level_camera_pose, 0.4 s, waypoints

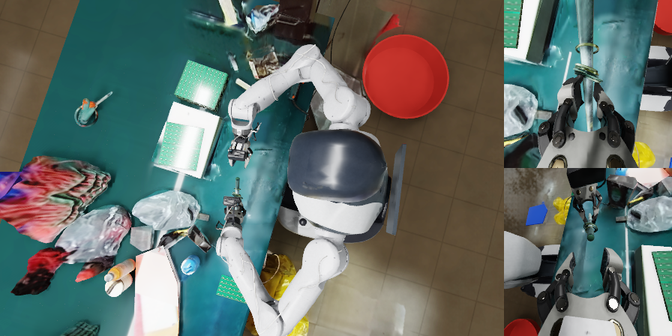R -58 1255 100, -7 49 -87, -97 16 17, 50. L -74 1349 -55, 6 69 72, 100 0 -8, 17. Camera 1505, 0 100 7, 100 0 0
R485814275493549413403516517050 L482837236506569572600500492017

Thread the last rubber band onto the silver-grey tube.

R487804288492550414403515518050 L482842238505579561600500492000
